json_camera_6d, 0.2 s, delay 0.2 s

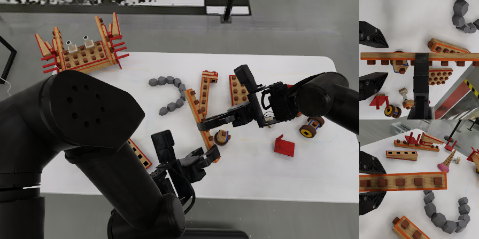R 78 17 690, -75 26 61, 55 -28 79, 31. L 91 97 667, 52 -28 81, 77 -26 -58, 47. Camera 740, 0 -39 -92
{"right": {"position": [0.078, 0.017, 0.690], "rotation": [-0.373, -0.926, -0.065, 0.551, -0.277, 0.787], "gripper": 0.031}, "left": {"position": [0.091, 0.097, 0.667], "rotation": [-0.375, -0.924, -0.074, 0.767, -0.265, -0.585], "gripper": 0.047}}

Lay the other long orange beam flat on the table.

{"right": {"position": [0.078, 0.017, 0.690], "rotation": [-0.374, -0.925, -0.066, 0.550, -0.278, 0.787], "gripper": 0.000}, "left": {"position": [0.079, 0.106, 0.649], "rotation": [-0.372, -0.926, -0.070, 0.768, -0.264, -0.583], "gripper": 0.047}}
